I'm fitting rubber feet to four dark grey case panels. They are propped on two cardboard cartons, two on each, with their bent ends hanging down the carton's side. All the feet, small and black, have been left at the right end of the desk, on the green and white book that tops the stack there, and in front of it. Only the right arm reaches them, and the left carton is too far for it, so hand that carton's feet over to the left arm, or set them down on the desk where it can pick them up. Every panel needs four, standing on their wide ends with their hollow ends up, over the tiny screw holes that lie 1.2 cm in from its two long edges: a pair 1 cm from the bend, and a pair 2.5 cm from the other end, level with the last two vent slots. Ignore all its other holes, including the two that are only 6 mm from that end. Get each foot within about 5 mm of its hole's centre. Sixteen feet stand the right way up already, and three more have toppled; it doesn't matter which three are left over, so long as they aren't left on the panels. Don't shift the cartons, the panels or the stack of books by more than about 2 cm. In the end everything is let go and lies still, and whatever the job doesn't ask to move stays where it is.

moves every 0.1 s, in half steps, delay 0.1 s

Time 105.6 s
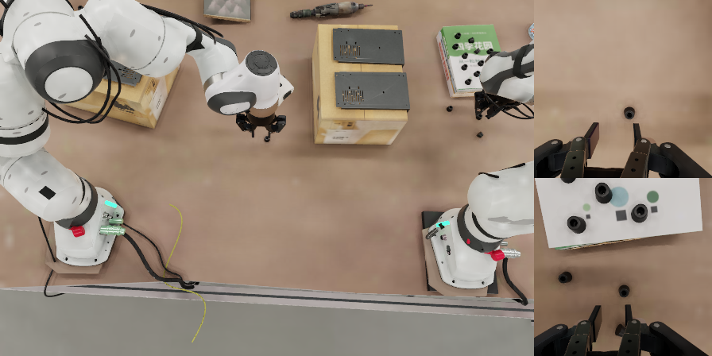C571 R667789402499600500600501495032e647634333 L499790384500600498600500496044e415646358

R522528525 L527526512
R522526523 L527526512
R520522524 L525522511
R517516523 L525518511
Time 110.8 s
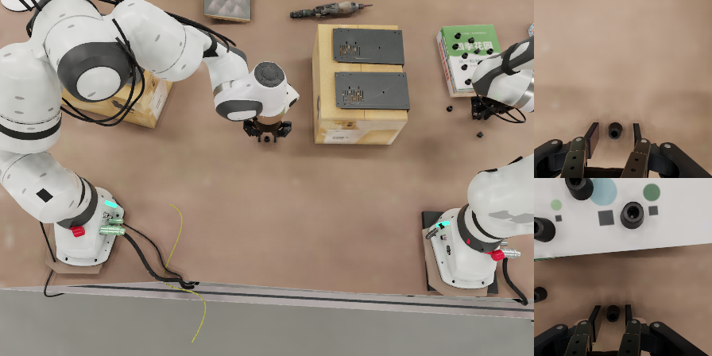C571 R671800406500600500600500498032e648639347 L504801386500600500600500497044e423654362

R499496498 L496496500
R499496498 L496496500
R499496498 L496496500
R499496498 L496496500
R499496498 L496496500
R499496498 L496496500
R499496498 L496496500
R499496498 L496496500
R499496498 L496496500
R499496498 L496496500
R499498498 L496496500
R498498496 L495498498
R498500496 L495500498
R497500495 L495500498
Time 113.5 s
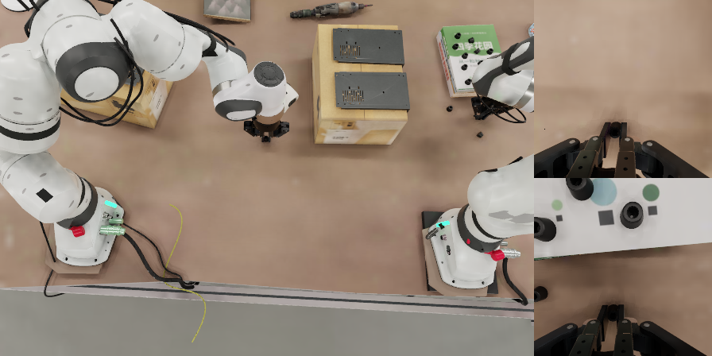C571 R671800405500600500600500497015e648639346 L503801386500600500600500497016e422653362

L504500500500500500485
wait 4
R491474500 L498482501
R484446499 L495462503
R460414494 L479438512
R439390491 L465420520
R416380486 L447414529
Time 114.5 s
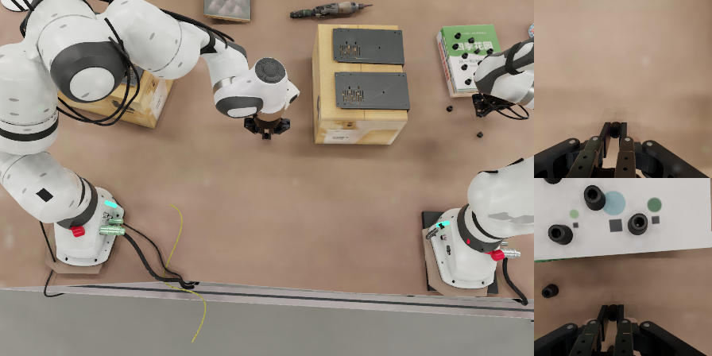C571 R668794406500600500600500499015e647637340 L503796387499600501600501498016e420651360

R403380481 L431416532
R404396478 L425430528
R411410479 L425442524
R423428481498506496490 L433452518
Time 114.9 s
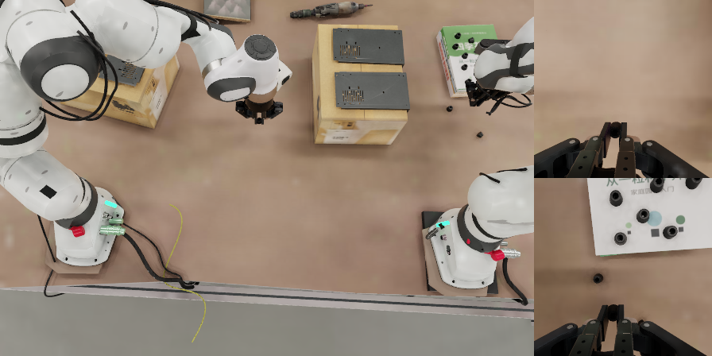C571 R655778406499600501600501500015e644632321 L497784394499600501600501499016e412645357

R428436483497506497490 L437458516
R427440485497506497490 L437460516
R428444487497506497490 L440462517
R422444490498506496490 L439462520
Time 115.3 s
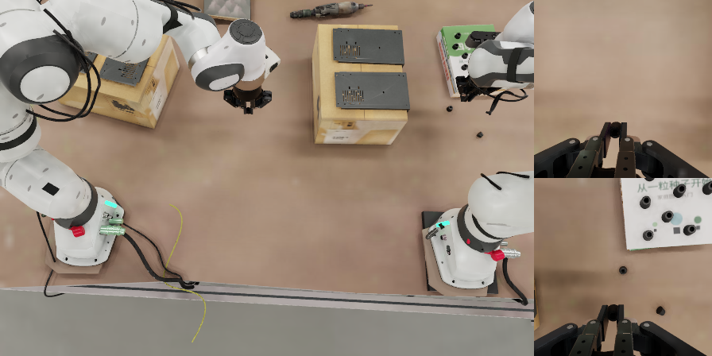C571 R644768404499600501600501499015e643631309 L489778398499600501600501498016e406640353

R418444489 L439460520
R417446492 L440462519
R413446494498506501490 L439462520
R412446495498506501490 L438464522
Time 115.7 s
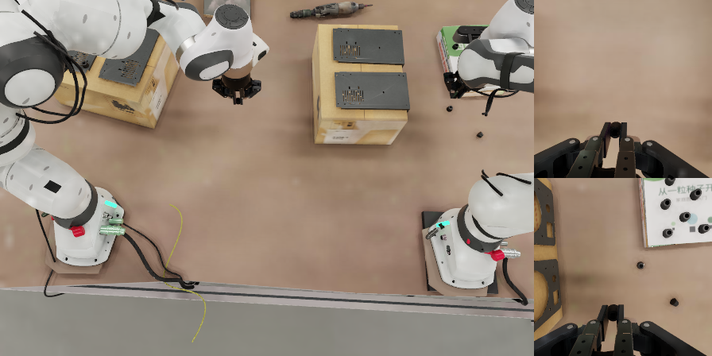C571 R633761402500600501600500500015e642632301 L482772403499600500600501498016e401637350

R413448498498506501490 L439466521
R409450498496506500490 L438466524
R406452497496506500490 L437466525
R407456499496506500490 L438468524
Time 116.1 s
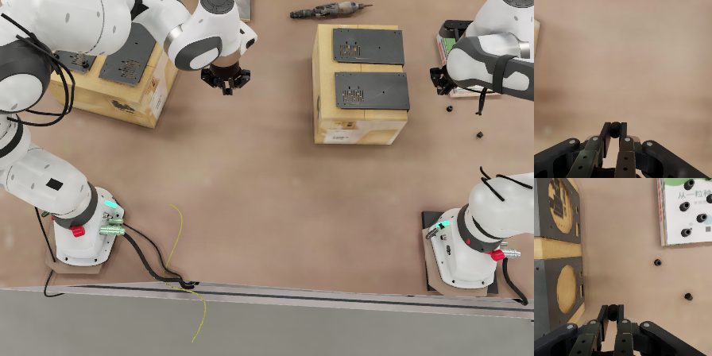C571 R621754401500600502600500500015e642633296 L474767408499600500600501498016e397635346

R404460498496506500490 L437468527
R401462500496506500490 L436468528
R402466499496506500490 L439470526
R400468498496506500490 L437470527
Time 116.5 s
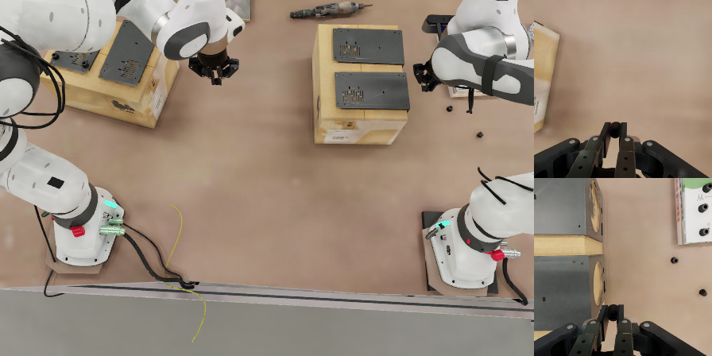C571 R608749400500600502600500500015e641633295 L467762413499600500600501498016e394633342

R398472499496508500490 L437470525
R398476499496508500490 L438470524
R394482500493506499490 L438470524
R390488500493506499490 L439470526
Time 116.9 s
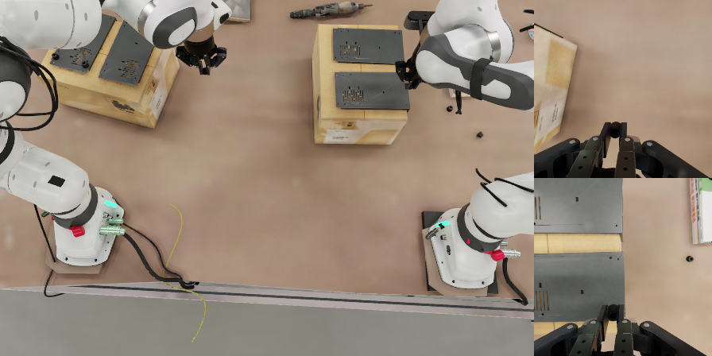C571 R595744399500600503600500500015e640633295 L459757418499600500600501498016e391632339

R393492501491506500490 L441474525
R390496500491506500490 L439474526
R387498499491506500490 L439476526
R389500498491506500490 L442476527
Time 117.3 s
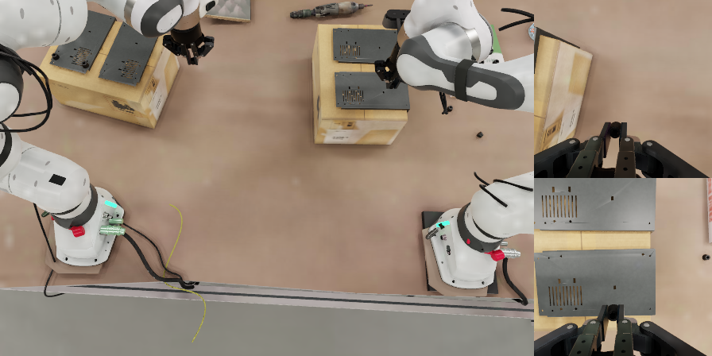C571 R582742398500600503600500500015e638632299 L451752423498600500600502498016e389631337

R386502497491506500490 L440478528
R386506496491508500490 L441478529
R388508496491508500490 L443478529
R387512495493506499490 L444480530
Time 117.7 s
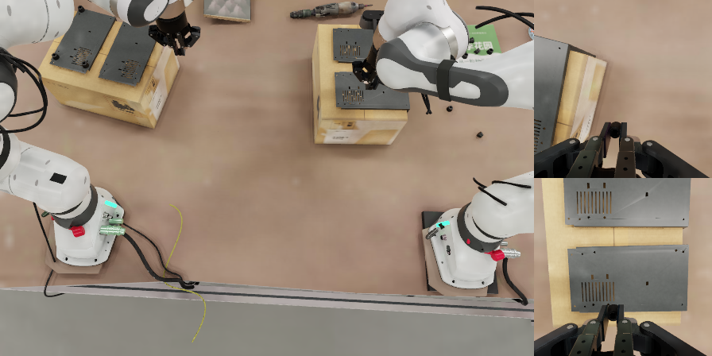C571 R568742397500600503600500500015e635632305 L442749428498600501600502498016e386631335

R387514495493506499490 L443480535
R391516497495506498490 L446482536
R391520497495506498490 L444484537
R389524498497506497490 L445486539
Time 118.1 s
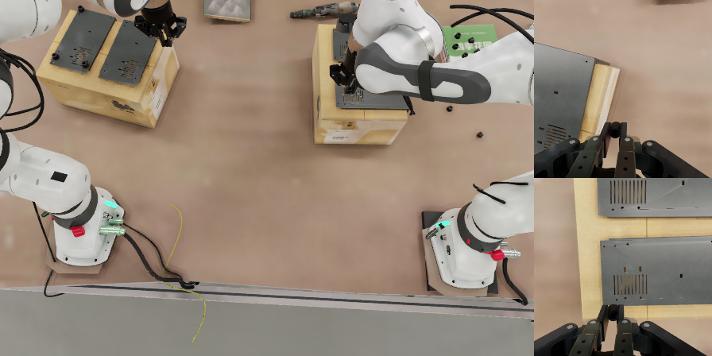C571 R554743394499600502600501499015e631632312 L434746432498600501600502498016e385631334

R390526500497506497490 L446488536
R387532499497504499490 L445490539
R385538498497504499490 L441494540
R389540498497506499490 L443496539
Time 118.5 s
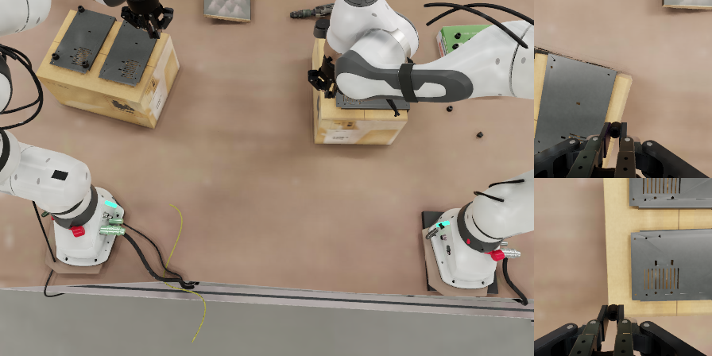C571 R542745392500600501600500500015e627633319 L426744437499600501600501499016e384631335

R389548498496506500490 L442500542
R388554496496506502490 L441502545
R394558498498506501490 L444506546
R397568497498506501490 L441510549
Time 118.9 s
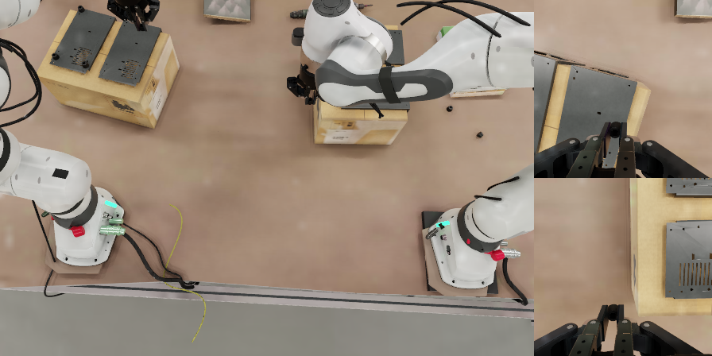C571 R529749389500600501600500500015e622635329 L417742442500600501600500499016e382631335

R399576496498506501490 L440514552
R403578496498506501490 L442516551
R410586495498506501490 L440518552
R415594497498508501490 L438520553
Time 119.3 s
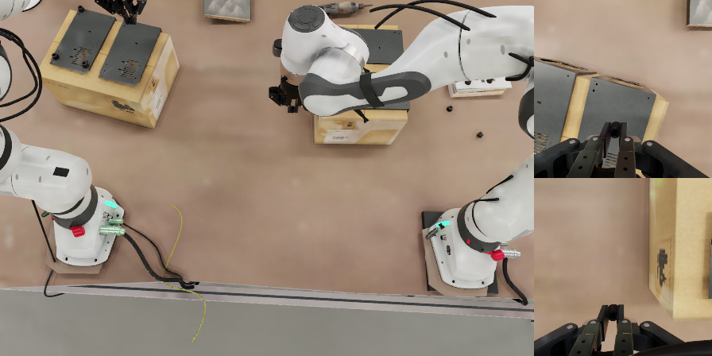C571 R519758387500600501600500500015e615640337 L409742447500600501600500499016e382631338

R425596499497508499490 L439522550
R432602501497508499490 L438526551
R437608502500506500490 L437530553
R444608504500506500490 L440532552
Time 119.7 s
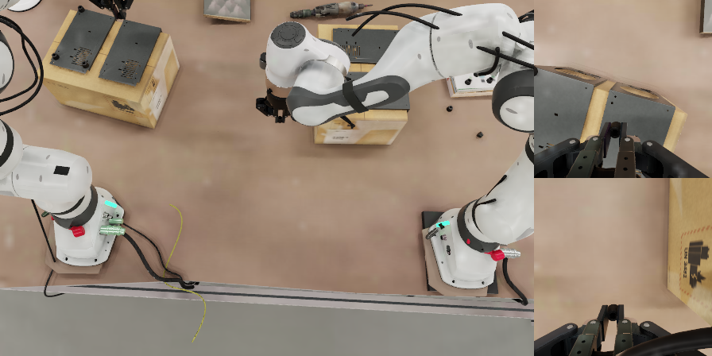C571 R511769385500600500600500500015e609646345 L401743453501600500600499499016e381632342

R452612505500506500490 L442542551
R458608504500506500490 L448546550
R463602506502506499490 L454548548
R468590506502506499490 L461546544
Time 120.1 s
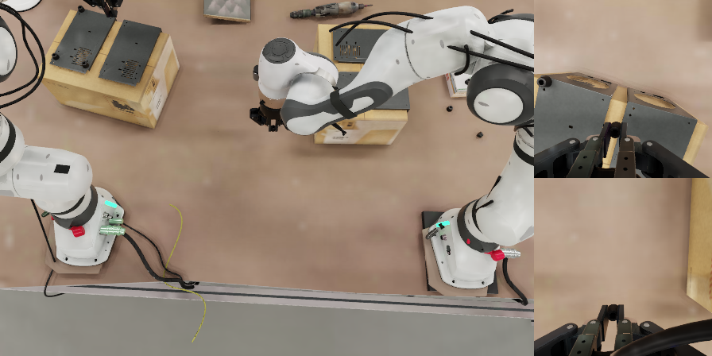C571 R507781385500600499600500500015e603652351 L394747457501600499600499499016e380633347

R472578506502506499490 L469544538
R476566505502506499490 L476540533
R478558506502506499490 L480536529
R481552507502506499490 L481532526
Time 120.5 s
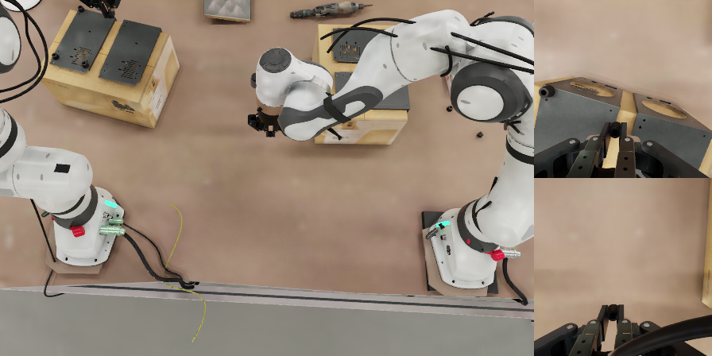C571 R505790385500600499600500500015e599656354 L391751459501600499600499499016e380634351

R481548507504506498490 L482530524
R483546506504506498490 L482528524
R482546504504506498490 L483528521
R482546504504506498490 L483528521
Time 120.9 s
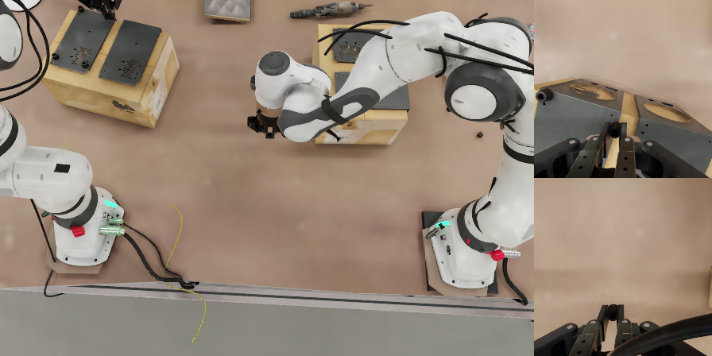C571 R505793385500600499600500500015e598658355 L390754460501600498600499499016e380635353

R484544503504506498490 L485528520
R485540505502506499490 L485524520
R485534505502506499490 L486522517
R485530505502506499490 L486518517
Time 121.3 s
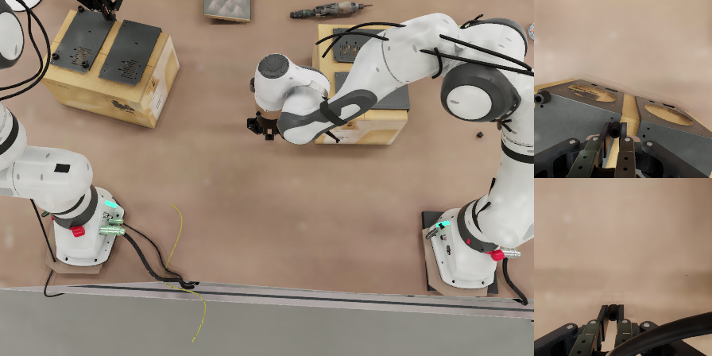C571 R505795385500600499600500500015e597660355 L390755460501600498600499499016e380635354

R485528505504506498490 L486516517
R486528504504506498490 L486516517
R487526501 L486516517
R489520501 L487516515
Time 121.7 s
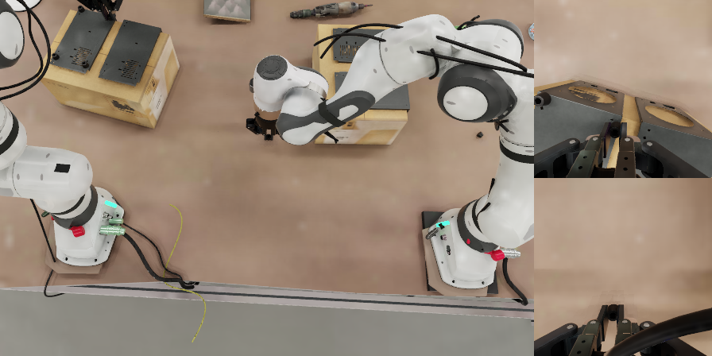C571 R504797385500600499600500498015e596661356 L389756461500600499600500498016e380635355

R495512503 L492512510
R497502503 L496506506
R502496504
R503494501
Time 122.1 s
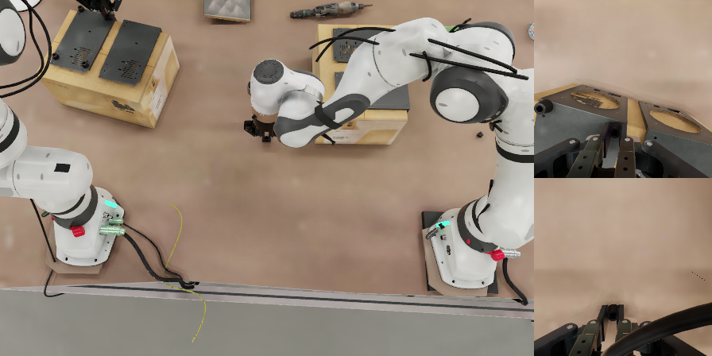C571 R502799385501600500600499497015e594663356 L388758463500600500600500497016e380636356

R504494498
R505496497
R505496497
R505496497
R505496497
R505496497
R505496497
R505496497
R505496497
R505496497
R505498497
R504498498
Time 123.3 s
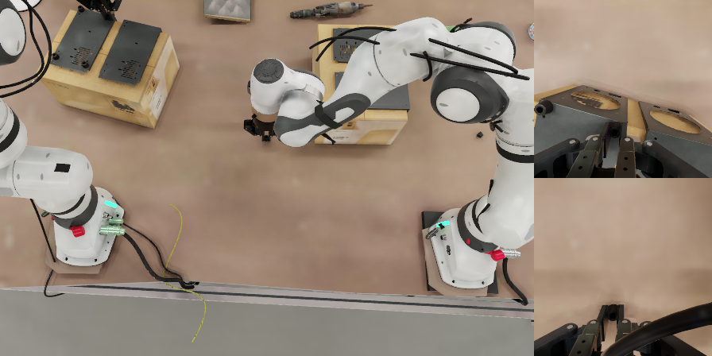C571 R502799386500600500600500497015e594663356 L388758463500600500600500497016e380636356

hold
hold
hold
hold
R500500500498500501528 L500498500499500498529
